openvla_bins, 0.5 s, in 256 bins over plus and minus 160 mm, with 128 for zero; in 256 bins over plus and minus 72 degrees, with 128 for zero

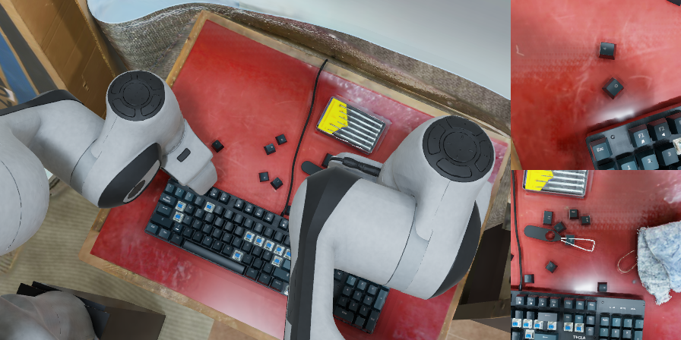R 186 47 877, -2 24 97, 94 33 -6, 78. L -144 -27 1053, 0 23 97, 74 65 -15, 28. Camera 1166, 0 -24 -97

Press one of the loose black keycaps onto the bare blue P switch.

128 128 128 128 128 128 255 137 133 141 128 129 130 94
